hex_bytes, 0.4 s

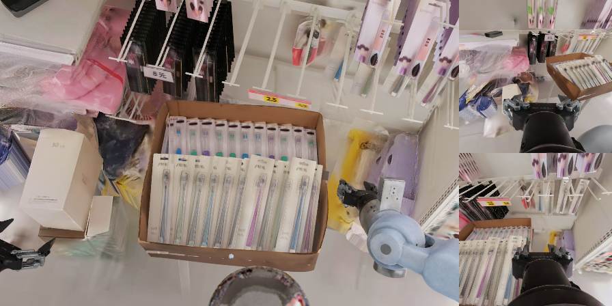R 273 1195 514, -5 73 68, 99 12 -6, 52. L -410 1183 403, 34 60 72, 91 -2 -41, 103. Camera 1950, 0 90 44, 100 0 0

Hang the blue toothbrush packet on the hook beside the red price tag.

6F559F88F76B6338B6A1F800800800800800800000
